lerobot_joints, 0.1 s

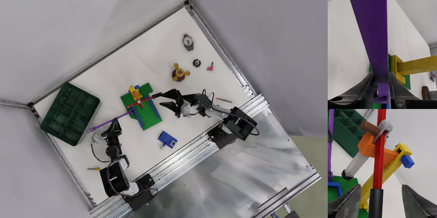R joints 18 87 24 78 -45 -26, 325 -87 222, 43 88 17, 68 -45 58, 49. L joints -8 111 20 83 9 -59, 392 191 86, 95 -29 -12, -4 -50 87, 14. Camera 205 -15 1425, 6 -4 -100, -56 -83 0
{"right_j1.pos": 17.5, "right_j2.pos": 87.5, "right_j3.pos": 23.7, "right_j4.pos": 77.8, "right_j5.pos": -45.4, "right_j6.pos": -25.7, "right_grip.pos": 58, "left_j1.pos": -8.1, "left_j2.pos": 110.9, "left_j3.pos": 20.2, "left_j4.pos": 82.7, "left_j5.pos": 8.8, "left_j6.pos": -59.1, "left_grip.pos": 16}

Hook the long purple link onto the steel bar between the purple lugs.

{"right_j1.pos": 17.5, "right_j2.pos": 87.5, "right_j3.pos": 23.7, "right_j4.pos": 77.8, "right_j5.pos": -45.4, "right_j6.pos": -25.7, "right_grip.pos": 58, "left_j1.pos": -10.2, "left_j2.pos": 112.5, "left_j3.pos": 21.3, "left_j4.pos": 83.7, "left_j5.pos": 6.9, "left_j6.pos": -59.2, "left_grip.pos": 0}
